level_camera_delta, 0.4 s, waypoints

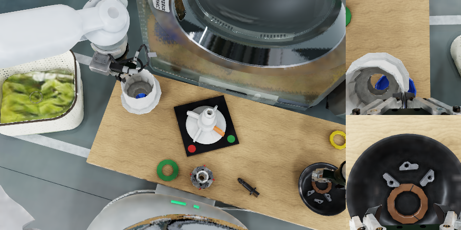R 478 1114 151, 0 100 0, -96 1 27, 75. L -138 892 402, -1 100 0, -96 -1 29, 3. Camera 1264, 0 95 32, 100 0 0

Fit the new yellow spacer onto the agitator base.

R509466517500500500501 L500500500500500500497
